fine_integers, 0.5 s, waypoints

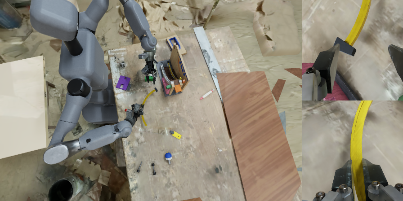R 340 -254 48, 40 64 -66, 91 -36 20, 13. L 419 -99 116, 2 -65 -76, -73 51 -45, 55. Camera 379 -507 1088, 3 26 -96, 100 -8 1
34037,-25430,4829,-20963,-15594,-11041,1304,41886,-9854,11583,10956,-24917,9305,5522

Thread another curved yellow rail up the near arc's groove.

33546,-24341,4847,-20610,-15895,-10918,0,38899,-13579,11154,11355,-24165,7500,5567
